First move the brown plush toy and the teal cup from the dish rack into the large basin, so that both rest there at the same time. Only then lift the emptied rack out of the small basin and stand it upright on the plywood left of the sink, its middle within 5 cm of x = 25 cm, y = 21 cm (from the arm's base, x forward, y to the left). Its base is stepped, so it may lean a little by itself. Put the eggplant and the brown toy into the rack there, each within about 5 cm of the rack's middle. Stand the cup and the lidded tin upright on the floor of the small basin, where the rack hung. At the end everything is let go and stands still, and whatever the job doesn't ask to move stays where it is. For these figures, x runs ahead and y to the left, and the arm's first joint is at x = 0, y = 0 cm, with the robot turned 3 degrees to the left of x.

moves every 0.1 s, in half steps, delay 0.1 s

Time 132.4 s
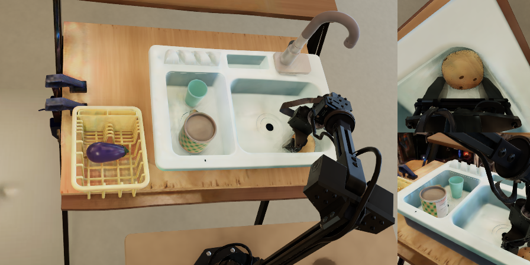C563 R602680328501600499451500413046

hold
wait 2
R500480503
R500462503
R502446501
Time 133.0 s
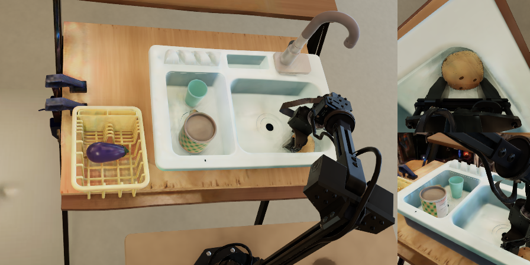C563 R602679328500600498451498413040

R500430503
R503442505
R502460504
R502480501
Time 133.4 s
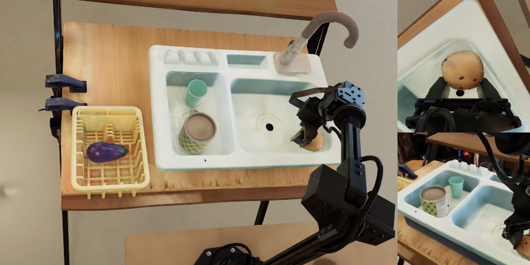C563 R602670328500600497451497413040

R503488503
R503494503
R503494503
R502496501
R502496501
R502496501
R502496501
hold
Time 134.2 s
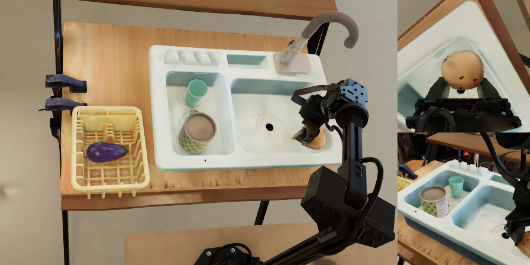C563 R602668328500600498451498413040

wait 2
R497482500500488500500
R496462499497478500500
R478438495497456500500
R459426490494440501500
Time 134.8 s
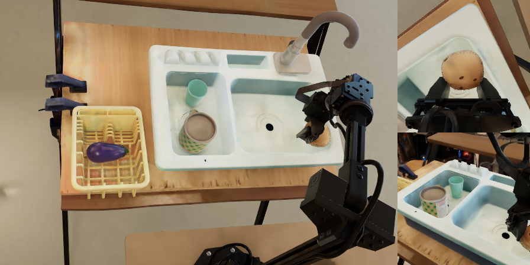C563 R601662327499600496460496409040

R443444488496436499500
R438470488497438500500
R436490484493444502500
R434500480493446502500
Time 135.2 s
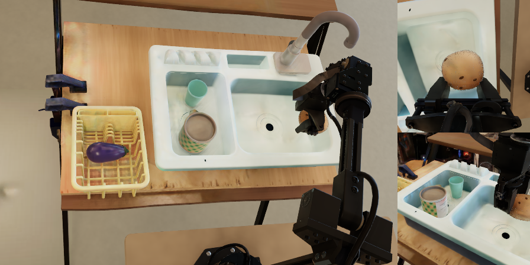C563 R593652327500600495495495400040

R409504473493446502500
R388504467493446502500
R374502465492442504500
R371504463492440504500
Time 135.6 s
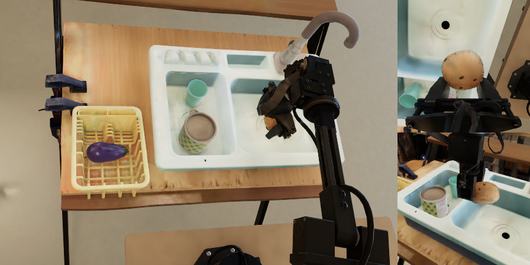C563 R575652323500600491530492405040

R369506462493440505500
R370504460492440507500
R373504460491442505500
R375506461491444508500
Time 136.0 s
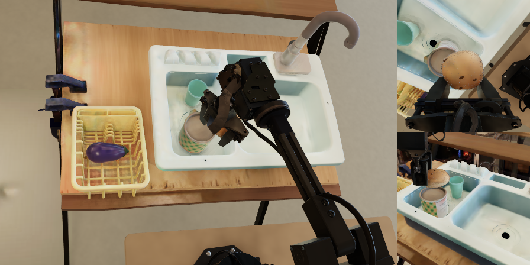C563 R547651316502599487568489427040

R390508465491444508500
R403508471491442508500
R414514472490438510500
R420520472488432511500
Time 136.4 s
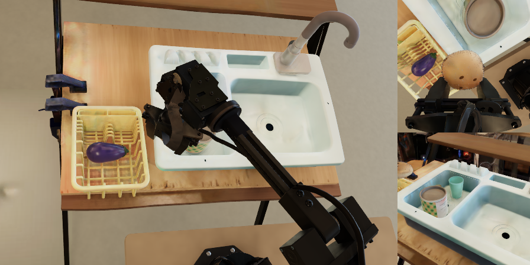C563 R526652310502599483591491459040

R419546463490442510500
R415572455491454508500
R440590457491460505500
R467594461492466504500
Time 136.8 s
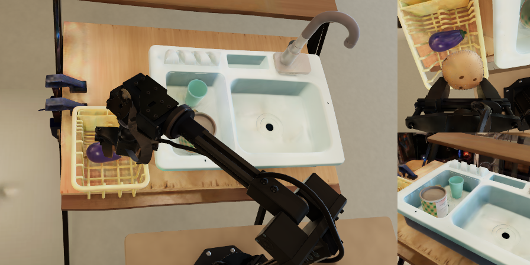C563 R510660304501598480600498495040

R492582468492478501500
R502566476493486499500
R502548481496492499500
R503536484496496499500
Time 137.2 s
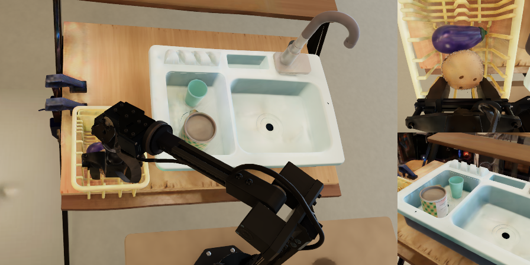C563 R507674300502597478600500508040

R502522488497496500510
R502514491497496500510
R501510493497496500507
R501508493
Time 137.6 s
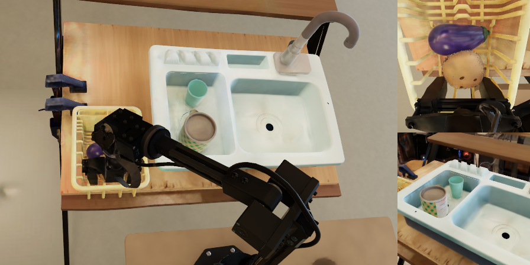C563 R507677299502597478600500509049

R501508493
R501508493
R499506494
R500504497
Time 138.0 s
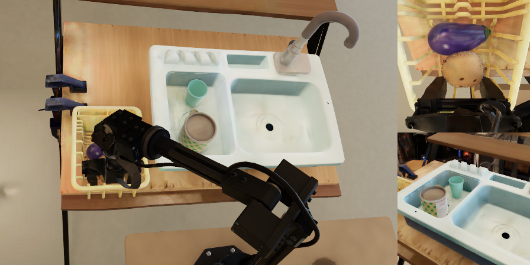C563 R507677299502597477600500510049

hold
hold
hold
hold
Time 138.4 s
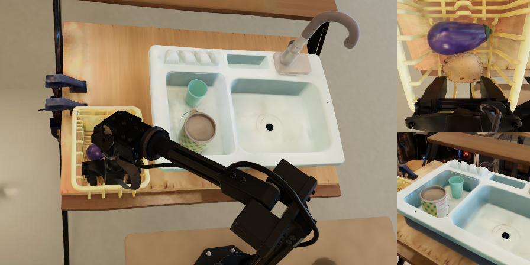C563 R507678298502597476599500510049

hold
hold
R501484506
R499470507
R498440519
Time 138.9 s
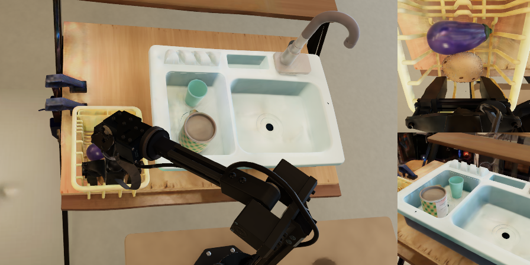C563 R507678298503597476599500510049

R495412532504502501500
R495402545507504503500
R497408549507504503500
R498426550506504502500
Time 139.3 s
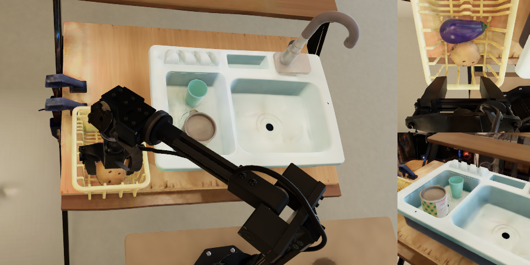C563 R506665300504596473599499512049

R501442547504504501500
R502462535
R504478527
R505490517
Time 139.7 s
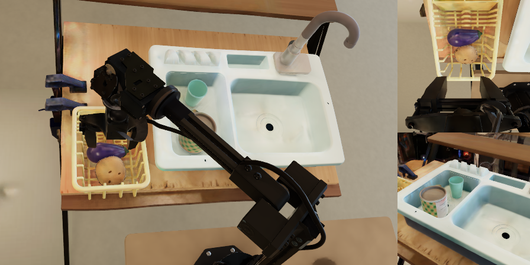C563 R505652308501597475599502510049

R506494512
R505496509
R505496509
R503498505
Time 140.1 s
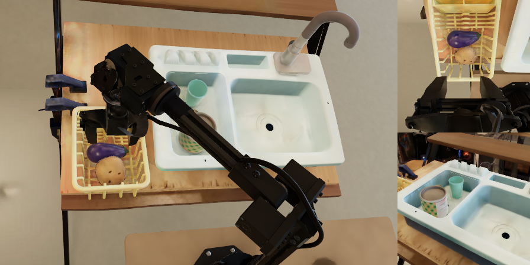C563 R505651309501597475600501510049

R502500504
hold
hold
hold
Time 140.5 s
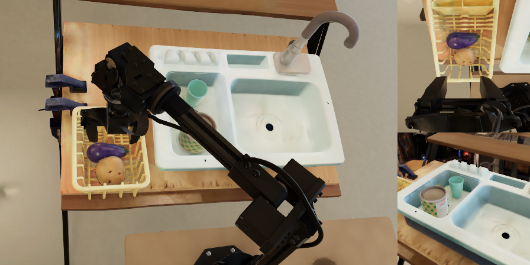C563 R506651310502597476600501510049

hold
hold
hold
hold
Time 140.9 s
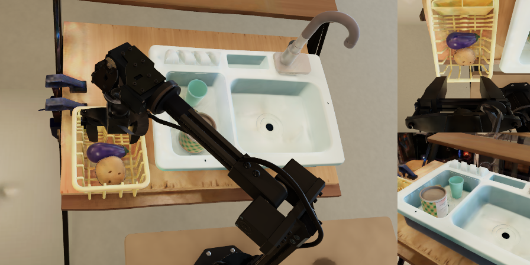C563 R506651310502597476600501510049

hold
hold
hold
hold
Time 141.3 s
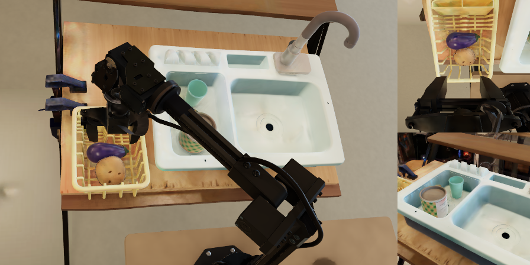C563 R506651310502597476600501510049

hold
hold
hold
hold
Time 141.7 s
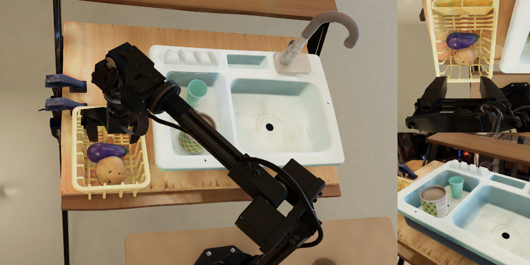C563 R506651310502597476600501510049

done
